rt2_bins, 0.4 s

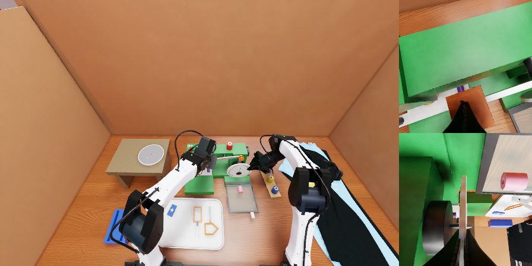R 416 -168 139, -2 70 -72, -100 -4 -1, 5. L 429 45 202, 62 -19 -76, -30 -95 0, 0. Camera -41 52 863, 70 5 -71, 3 -100 -3

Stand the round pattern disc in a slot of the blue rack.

0 109 129 133 128 130 128 255 129 127 146 126 124 128 255
